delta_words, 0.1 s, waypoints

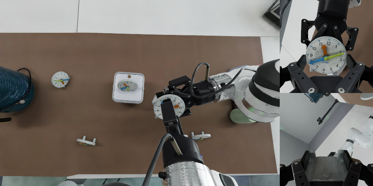R 70 422 22, -96 2 -27, 22 63 -75, 68. L 95 388 0, 5 75 66, 37 60 -71, 87. Camera 765, 1 99 14, 100 -1 0

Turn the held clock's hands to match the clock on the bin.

R right 0 tipaway 0 close 20 L left 2 up 4 near 6 tipnear 2 ccw 28 tipright 25
